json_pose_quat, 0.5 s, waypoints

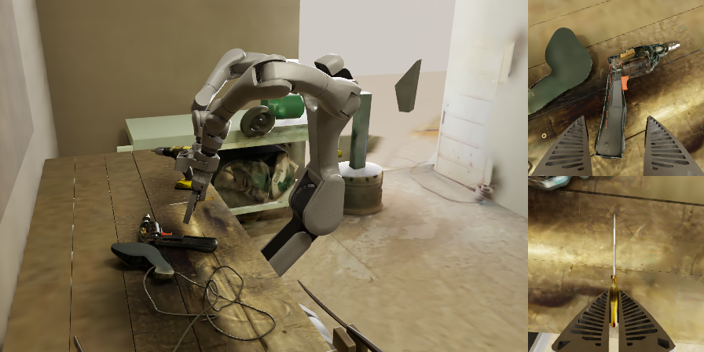R 174 -256 61, 6 1 -100, 17 -99 0, 12. L 259 50 130, 29 -10 -95, -32 -95 0, 99. Base. Camera 417 1594 829, -25 -91 -34, -96 27 0
{"right": {"position": [0.174, -0.256, 0.061], "rotation": [0.002, -0.996, -0.084, -0.032], "gripper": 0.012}, "left": {"position": [0.259, 0.050, 0.130], "rotation": [0.027, 0.975, -0.160, 0.154], "gripper": 0.099}, "base": [0.000, 0.000, 0.000]}

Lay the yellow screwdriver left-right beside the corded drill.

{"right": {"position": [0.160, -0.198, 0.062], "rotation": [0.008, -0.927, -0.375, -0.028], "gripper": 0.000}, "left": {"position": [0.260, 0.050, 0.130], "gripper": 0.100}}
